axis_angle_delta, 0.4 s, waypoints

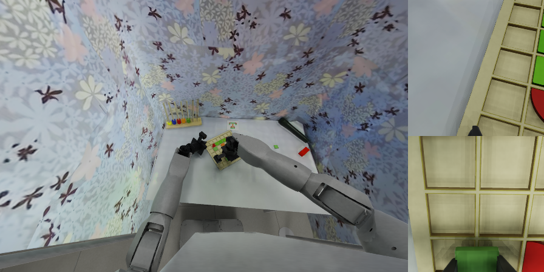R 503 -93 24, -1 0 -100, 87 49 -1, 23. L 614 50 19, 60 -59 -55, -71 -71 -1, 0. Base. Camera 162 61 824, 53 0 -85, -1 -100 0

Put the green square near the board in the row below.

right position: 0.3 0.0 0.2; rotation: 0.12 -0.86 -0.49 0.4; gripper: 1.6
left position: -0.6 0.3 -1.1; rotation: 0.60 0.76 0.23 1.6
base: 0.0 0.0 0.0
